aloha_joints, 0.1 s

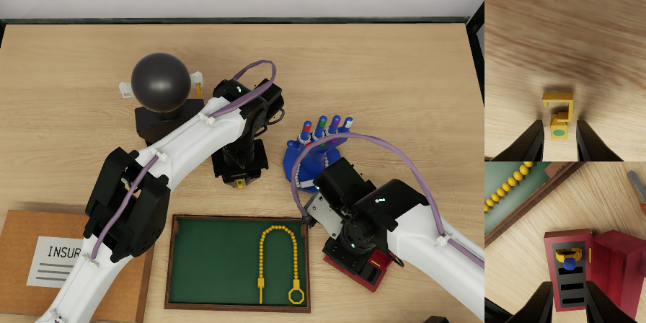R joints 33 78 49 -61 1 -18, 183 -194 81, 3 -2 -100, 77 -63 4, 24. L joints -39 146 127 -78 9 -50, 338 -8 16, -18 -3 -98, 17 -99 0, 25. Camera 6 -1 871, 40 -1 -92, -1 -100 1
[-0.685, 2.548, 2.216, -1.358, 0.153, -0.864, 0.27, 0.575, 1.367, 0.863, -1.056, 0.022, -0.311, 0.26]

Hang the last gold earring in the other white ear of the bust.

[-0.685, 2.547, 2.222, -1.364, 0.153, -0.861, 0.28, 0.575, 1.367, 0.863, -1.056, 0.022, -0.311, 0.26]
